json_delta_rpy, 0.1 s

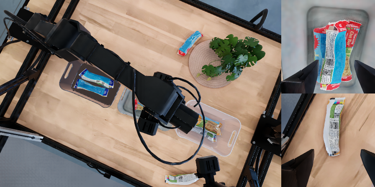R -254 -248 104, -20 15 -97, 86 51 -9, 58. L -79 -13 83, 0 -2 -100, -100 -9 0, 46. Camera -120 17 697, 9 4 -99, 41 -91 0

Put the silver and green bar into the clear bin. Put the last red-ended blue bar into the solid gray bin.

{"left": {"position": {"x": 10.0, "y": -1.4, "z": 9.1}, "rotation": {"roll": -1.3, "pitch": -0.5, "yaw": 4.0}, "grip": 0.58}}
